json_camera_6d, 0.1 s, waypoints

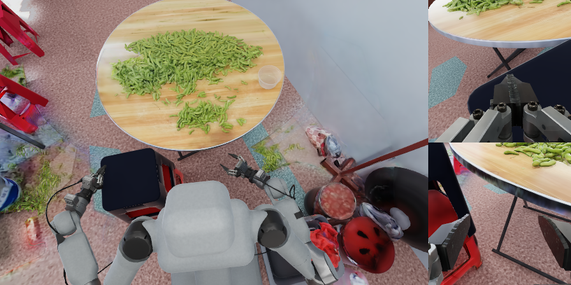R 57 89 1216, -73 -40 55, 60 -77 23, 71. L -530 117 1135, 20 -68 70, 96 28 -1, 0. Camera 1935, -1 -36 -93
{"right": {"position": [0.057, 0.089, 1.216], "rotation": [-0.330, -0.500, -0.801, 0.598, -0.767, 0.233], "gripper": 0.071}, "left": {"position": [-0.530, 0.117, 1.135], "rotation": [0.187, -0.678, -0.711, 0.961, 0.276, -0.011], "gripper": 0.000}}

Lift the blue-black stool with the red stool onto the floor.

{"right": {"position": [0.012, 0.113, 1.234], "rotation": [-0.374, -0.463, -0.804, 0.489, -0.834, 0.254], "gripper": 0.070}, "left": {"position": [-0.555, 0.138, 1.142], "rotation": [0.216, -0.706, -0.674, 0.954, 0.300, -0.009], "gripper": 0.000}}
